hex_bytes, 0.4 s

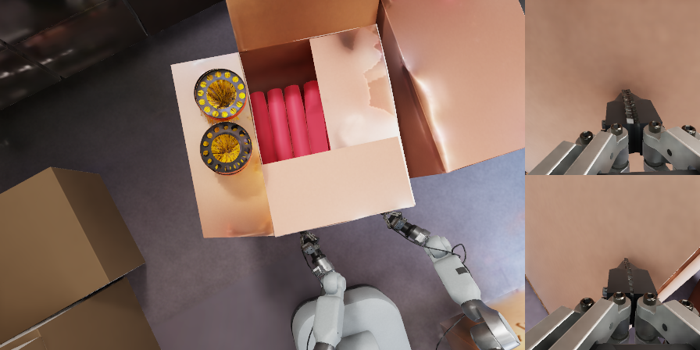R 535 1380 -42, -68 45 58, 50 -30 81, 0. L 170 1366 -119, -43 38 82, 72 -40 57, 0. Camera 1794, 0 100 8, 100 0 0

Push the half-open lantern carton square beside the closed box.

72568C7D38C67AC7F7FFF7696887BE8A47D0808FFF
